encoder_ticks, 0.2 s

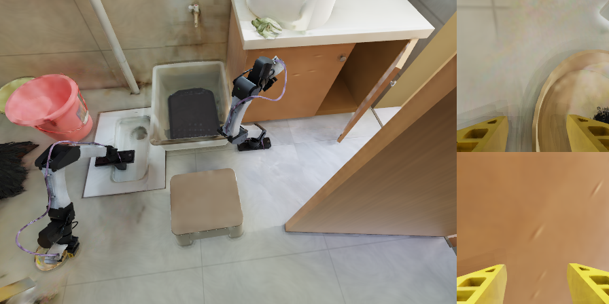R joints -51 44 112 -91 -18 26, 88 -426 474, 80 -49 -35, -60 -61 -51, 46. L joints 164 123 73 -1 8 -15, -489 564 18, -56 31 -77, 16 95 27, 45. Camera -695 -140 1164, 50 -8 -86, -12 -99 2
1465,2543,3326,1017,1841,2342,46,3914,3445,2875,2039,2144,1879,45

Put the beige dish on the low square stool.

1465,2543,3326,1017,1841,2342,45,3911,3466,2891,2039,2137,1881,46
